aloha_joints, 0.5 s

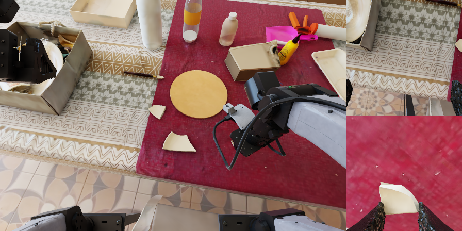R joints 7 81 48 -57 0 -21, 215 -202 46, 0 0 -100, 47 -88 0, 33. L joints 11 77 98 -85 6 11, 273 271 293, 44 -1 -90, -2 -100 0, 94. Camera 54 3 551, 46 -1 -89, 1 -100 1
[0.198, 1.352, 1.712, -1.481, 0.103, 0.191, 1.00, 0.122, 1.409, 0.835, -0.988, -0.003, -0.375, 0.35]

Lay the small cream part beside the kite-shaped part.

[0.198, 1.352, 1.712, -1.481, 0.103, 0.191, 1.00, -0.048, 1.521, 0.970, -1.008, 0.020, -1.258, 0.28]
